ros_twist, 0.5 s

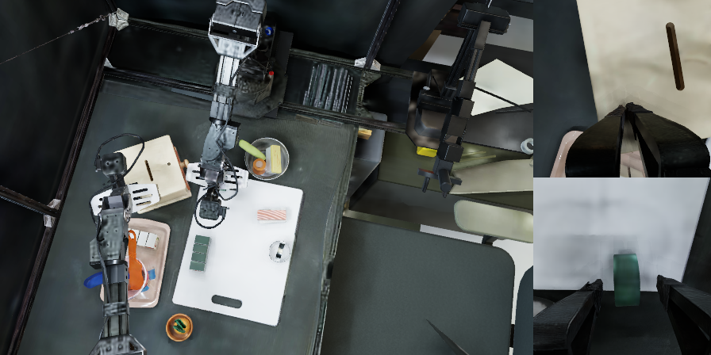R 14 -167 43, 0 -1 -100, 100 6 0, 43. L 212 -85 123, 18 -45 -88, -91 -41 2, 0. Camera -154 107 1286, 4 -24 -97, -98 -20 1

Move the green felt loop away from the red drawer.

right_twist: {linear: {x: 0.000, y: -0.001, z: -0.001}, angular: {x: 0.00, y: 0.00, z: 0.00}}
right_gripper: {position: 0.026}
left_twist: {linear: {x: 0.000, y: 0.000, z: 0.002}, angular: {x: 0.00, y: 0.00, z: 0.00}}
left_gripper: {position: 0.000}
